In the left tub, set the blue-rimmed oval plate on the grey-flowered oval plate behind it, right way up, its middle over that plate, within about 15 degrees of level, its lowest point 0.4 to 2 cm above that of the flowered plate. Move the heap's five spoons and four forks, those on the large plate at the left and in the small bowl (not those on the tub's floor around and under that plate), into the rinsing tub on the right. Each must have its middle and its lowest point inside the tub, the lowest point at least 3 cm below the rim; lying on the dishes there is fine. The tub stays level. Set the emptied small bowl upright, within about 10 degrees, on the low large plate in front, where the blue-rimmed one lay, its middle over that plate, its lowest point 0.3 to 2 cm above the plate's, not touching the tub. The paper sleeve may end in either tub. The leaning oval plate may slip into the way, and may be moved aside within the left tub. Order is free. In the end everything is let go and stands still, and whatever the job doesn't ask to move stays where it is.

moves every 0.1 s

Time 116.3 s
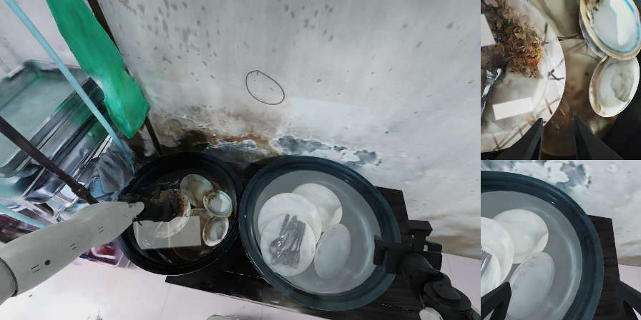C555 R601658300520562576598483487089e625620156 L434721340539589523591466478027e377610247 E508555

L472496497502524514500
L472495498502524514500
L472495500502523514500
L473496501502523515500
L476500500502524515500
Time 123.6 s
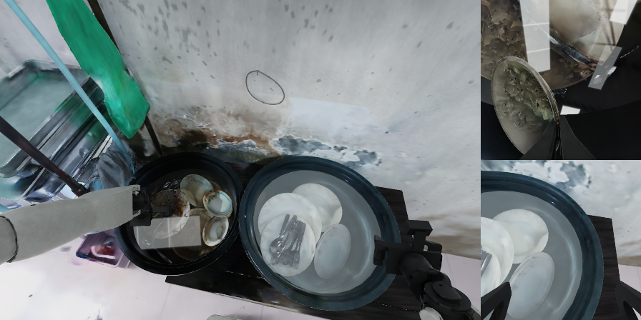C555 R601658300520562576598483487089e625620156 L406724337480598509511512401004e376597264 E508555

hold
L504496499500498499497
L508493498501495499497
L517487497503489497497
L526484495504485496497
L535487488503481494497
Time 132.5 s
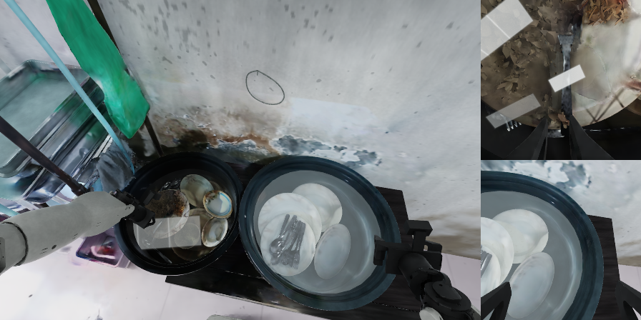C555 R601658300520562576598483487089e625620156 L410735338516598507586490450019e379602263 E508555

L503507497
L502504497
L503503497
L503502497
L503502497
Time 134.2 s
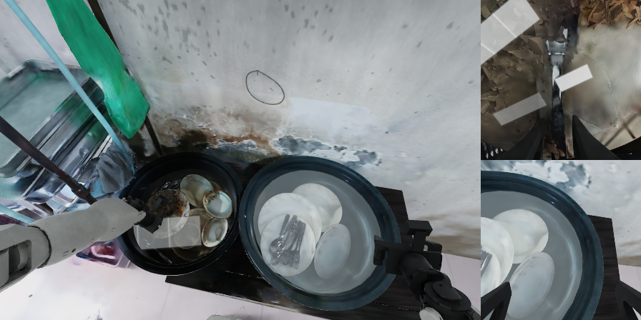C555 R601658300520562576598483487089e625620156 L413745338510599510586496450024e385609264 E508555

L501502501
hold
hold
hold
L500499501500500500476
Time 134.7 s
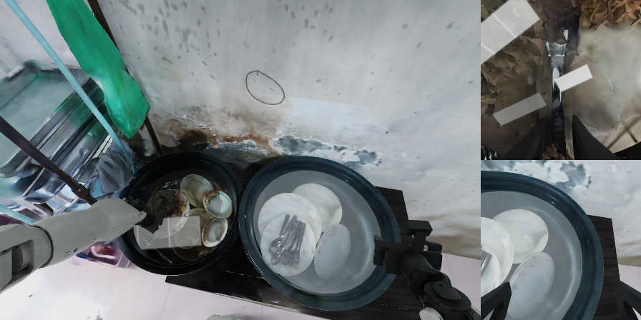C555 R601658300520562576598483487089e625620156 L413745338510599509586496450018e386610264 E508555

L499499500500500500476
L500499500500500500490
L500499500500500500490
L499499500500500500490
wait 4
L500495500
L500491500
L501484500
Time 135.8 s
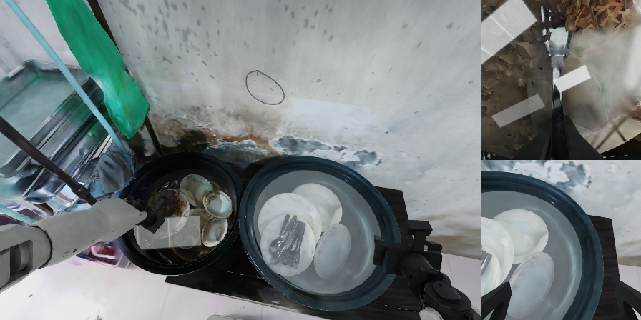C555 R601658300520562576598483487089e625620156 L416744337511599509586495449012e385609264 E508555

L497477501
L498470502
L500464504
L502470504
L501477503
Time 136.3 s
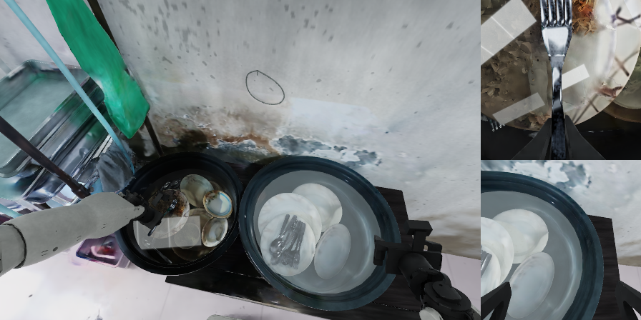C555 R601658300520562576598483487089e625620156 L417731337511599509586495449012e378602262 E508555

L499488501
L499494501
L498498501
L498498501
L498498502
L498498502
L498498501
L499498501
L499499501
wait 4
L506493499
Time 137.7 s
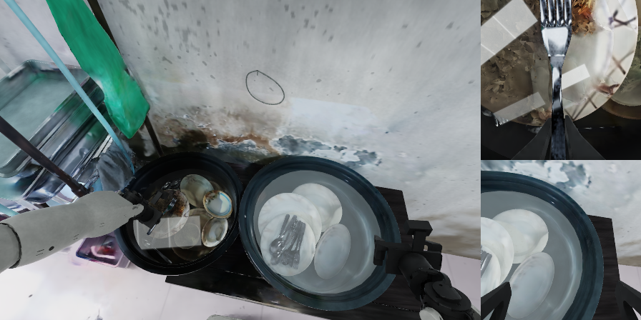C555 R601658300520562576598483487089e625620156 L417729337510599509586496449012e377600261 E508555

L511486499
L521474497499500498490
L528465496499500497490
L537456495499499496490
L543451494499499496490
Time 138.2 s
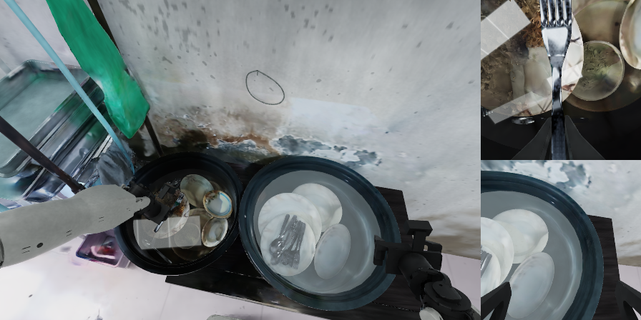C555 R601658300520562576598483487089e625620156 L431714335514599508587492451012e374596260 E508555

L552456491499500496490
L558462489498500496490
L563473487498500495490
L570481486498501495490e514510515
L575490485498501495490e521516520
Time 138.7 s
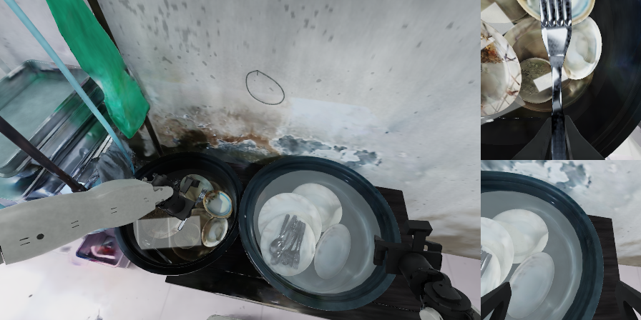C555 R601658300520562576598483487089e625620156 L458699330519598505587486453012e376597263 E508555

L578492487498501495490
L577492491499500494490
L577494487499500494490
L576496486498500495490
L577496484498501495490e538521524
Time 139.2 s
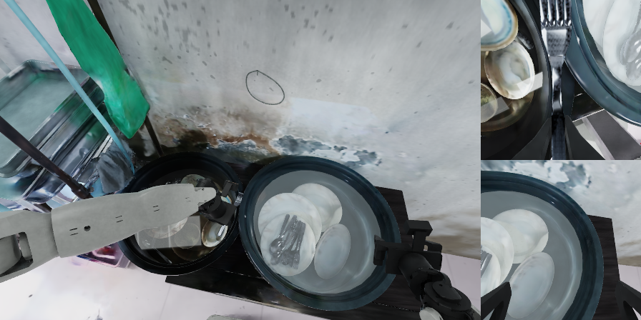C555 R601658300520562576598483487089e625620156 L492697325525597502587479455012e391609272 E508555

L577503484498501494490e542520524
L574506490499500495490
L567521495499499495490
L563536489497500495490
L549546489497500496490e545524505
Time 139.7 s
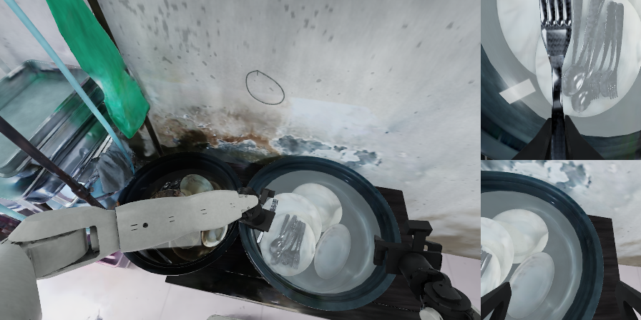C555 R601658300520562576598483487089e626620156 L524707322533594500585470457012e411620279 E508555

L537551488497500496490e539520502
L525543494
L517534500500499498490
L512523499
L509516497
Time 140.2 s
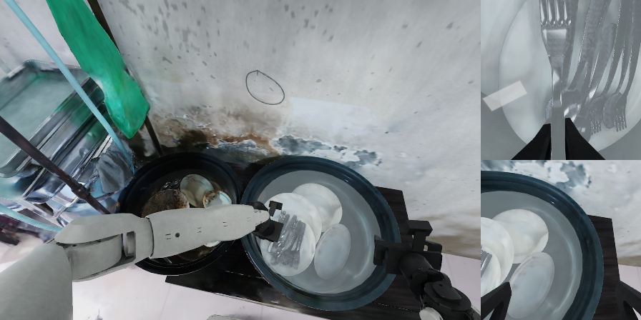C555 R601658300520562576598483487089e626620156 L532725320536593499585467458012e424627279 E508555

L508507496
L506502496
L504501496
L503500497
L503500497
L503500497
L502500497
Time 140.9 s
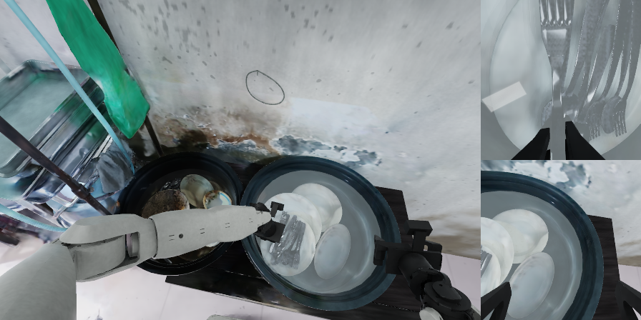C555 R601658300520562576598483487089e626620156 L533726320536593499584466458012e425628279 E508555

L502500497
hold
hold
L500499500500500500525
L500499501500500500525
